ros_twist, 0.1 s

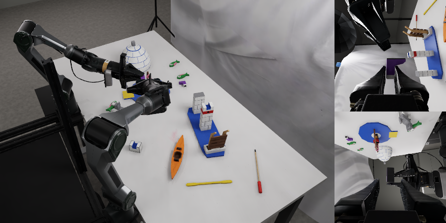R 258 3 291, 19 87 -45, -96 26 9, 39. L 266 71 281, 66 -75 -9, -6 8 -100, 16. Camera -127 -825 1009, 36 63 -69, 86 -50 0

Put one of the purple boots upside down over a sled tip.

right_twist: {linear: {x: 0.011, y: 0.087, z: -0.040}, angular: {x: 0.02, y: -0.06, z: -0.03}}
right_gripper: {position: 0.038}
left_twist: {linear: {x: 0.000, y: 0.000, z: 0.000}, angular: {x: 0.00, y: 0.00, z: 0.00}}
left_gripper: {position: 0.001}
